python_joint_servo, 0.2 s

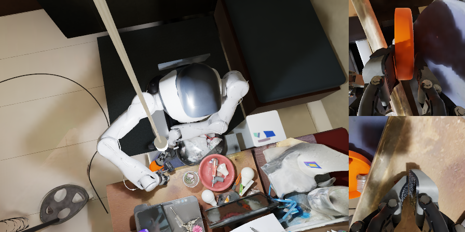R joints 1 -31 -24 -93 -81 -46 -5, 392 -227 27, 3 41 -91, 87 43 22, 0. L joints 49 -103 19 -60 124 8 -47, 286 -258 -26, 67 -62 -42, -31 28 -91, 20. Camera 379 -169 1550, -25 5 -97, 21 98 0
right.servo_j([0.012, -0.544, -0.419, -1.620, -1.411, -0.803, -0.089])
right.gripper.move(0.000)
left.servo_j([0.861, -1.802, 0.327, -1.052, 2.163, 0.148, -0.820])
left.gripper.move(0.020)

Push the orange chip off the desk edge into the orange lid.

right.servo_j([0.040, -0.575, -0.473, -1.600, -1.412, -0.776, -0.103])
left.servo_j([0.884, -1.796, 0.294, -1.052, 2.202, 0.130, -0.808])
left.gripper.move(0.003)
